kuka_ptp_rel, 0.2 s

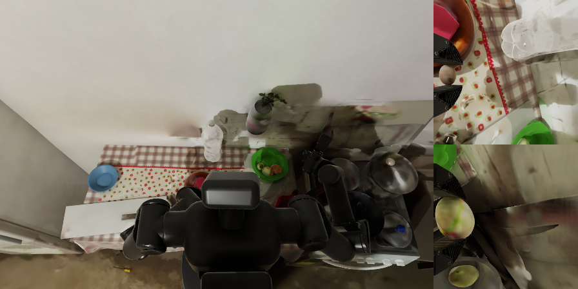R joints 10 -40 -14 -118 -93 46 -72, 415 -461 215, 48 -39 -79, -59 -81 4, 56. L joints 0 29 -46 -118 46 44 47, 339 29 86, 63 -19 -75, -34 -94 -4, 30. Camera -155 39 1399, 49 -1 -87, -2 -100 -1

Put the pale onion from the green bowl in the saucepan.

R: PTP_REL {A1 1.60, A2 -2.32, A3 -4.71, A4 2.06, A5 -4.66, A6 2.38, A7 0.56}
R: GRIP(15.4)
L: PTP_REL {A1 -3.12, A2 0.55, A3 -1.67, A4 1.11, A5 -0.43, A6 1.63, A7 -3.95}
L: GRIP(0.0)
